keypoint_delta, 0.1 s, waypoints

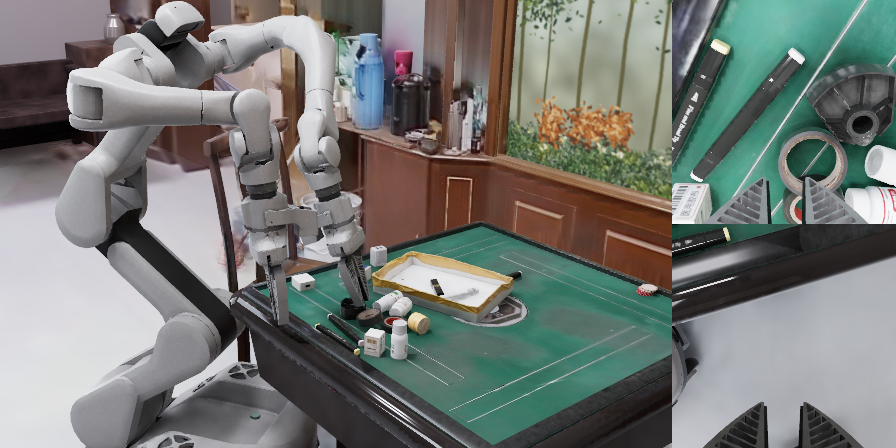R -107 697 1396, 11 99 -8, 31 -11 -94, 22. L 57 771 1629, 30 95 -13, 39 0 92, 22. Camera 847, 0 34 94, 100 0 0

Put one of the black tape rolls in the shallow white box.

R500500501499500503502499495 L506540496503500502497500495
